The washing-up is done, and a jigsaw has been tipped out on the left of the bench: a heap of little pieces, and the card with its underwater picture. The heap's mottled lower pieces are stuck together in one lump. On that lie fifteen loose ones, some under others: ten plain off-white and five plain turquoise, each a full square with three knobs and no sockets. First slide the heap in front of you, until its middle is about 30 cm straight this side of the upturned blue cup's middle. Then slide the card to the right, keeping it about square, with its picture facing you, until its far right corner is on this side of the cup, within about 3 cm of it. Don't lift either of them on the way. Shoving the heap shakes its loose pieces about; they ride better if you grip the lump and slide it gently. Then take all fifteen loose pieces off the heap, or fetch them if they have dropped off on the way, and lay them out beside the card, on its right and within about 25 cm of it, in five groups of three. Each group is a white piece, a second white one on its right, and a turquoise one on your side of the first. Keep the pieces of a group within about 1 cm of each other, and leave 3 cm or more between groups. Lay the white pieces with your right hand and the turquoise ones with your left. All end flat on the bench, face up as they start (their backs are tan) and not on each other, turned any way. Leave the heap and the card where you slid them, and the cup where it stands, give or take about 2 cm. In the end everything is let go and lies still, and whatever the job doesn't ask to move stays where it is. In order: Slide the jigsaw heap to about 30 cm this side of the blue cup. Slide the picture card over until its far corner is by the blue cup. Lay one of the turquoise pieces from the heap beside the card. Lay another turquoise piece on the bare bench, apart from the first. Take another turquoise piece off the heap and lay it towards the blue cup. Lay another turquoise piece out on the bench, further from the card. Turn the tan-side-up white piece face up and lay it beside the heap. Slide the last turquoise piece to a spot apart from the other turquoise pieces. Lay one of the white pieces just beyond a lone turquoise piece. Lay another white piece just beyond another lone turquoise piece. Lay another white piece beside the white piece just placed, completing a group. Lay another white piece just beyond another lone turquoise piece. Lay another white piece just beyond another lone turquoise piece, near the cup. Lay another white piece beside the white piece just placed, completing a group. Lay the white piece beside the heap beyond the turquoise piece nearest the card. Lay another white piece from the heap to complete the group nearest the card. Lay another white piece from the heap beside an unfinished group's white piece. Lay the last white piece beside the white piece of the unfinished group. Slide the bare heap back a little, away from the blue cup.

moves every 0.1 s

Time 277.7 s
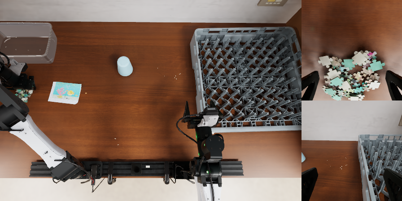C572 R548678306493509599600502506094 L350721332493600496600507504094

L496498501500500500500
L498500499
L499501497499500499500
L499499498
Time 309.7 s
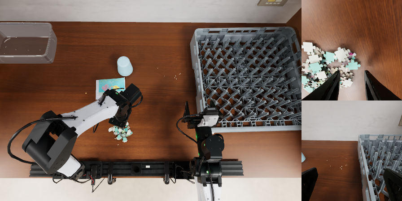C572 R548678306493509599600502506094 L470719296495600497533505594035

L499501504
L500500503
hold
hold
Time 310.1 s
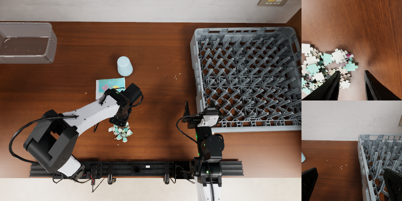C572 R548678306493509599600502506094 L470719297494600498533504594035

hold
hold
L500502500500500499494
L500505499500500499494
L499507498
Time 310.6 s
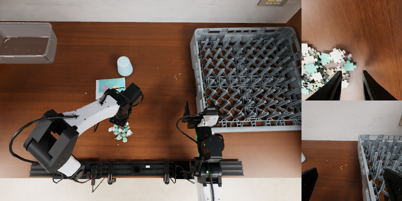C572 R548678306493509599600502506094 L471719298495600499533503594030

L497509496
L496509494
L495508492
L494508491497500502500
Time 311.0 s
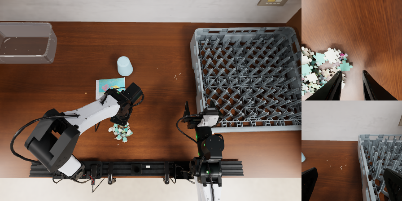C572 R548678306493509599600502506094 L472720298495600500533502594030

L494507491497500502500
L494507491
L494506492
L494506492
